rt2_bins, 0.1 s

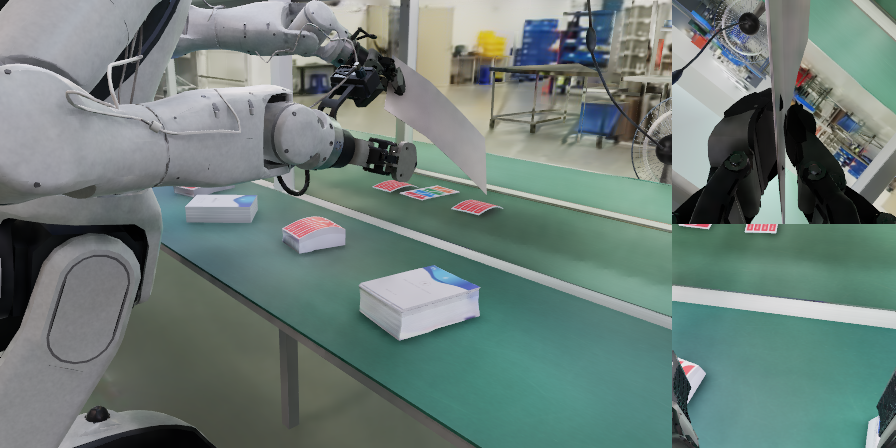R 351 -233 196, 95 17 -27, 17 -99 -1, 120. L 684 59 272, 78 -34 -53, -9 77 -64, 2. Camera -267 -864 370, 60 73 -31, 77 -64 0

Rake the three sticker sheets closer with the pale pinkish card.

0 128 128 128 128 128 128 0 128 128 128 128 128 128 255
